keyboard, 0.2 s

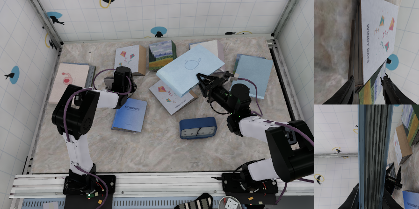R 123 744 527, -63 3 77, 1 100 -3, 19. L -182 888 655, 3 52 86, -16 -84 51, 32. Camera 943, -5 87 49, 100 5 0

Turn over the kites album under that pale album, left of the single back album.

R> x19 L> f2 w4 x1
